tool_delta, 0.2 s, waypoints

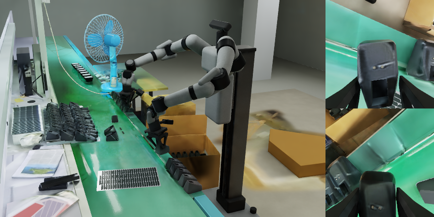R -224 730 2104, 1 99 16, -33 15 -93, 42. L -13 746 1514, 25 97 -4, 69 -21 -70, 45. Camera 822, 0 34 94, 100 0 0

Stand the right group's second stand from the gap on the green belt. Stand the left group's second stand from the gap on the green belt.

R498515494499500518458 L501479497504503483455
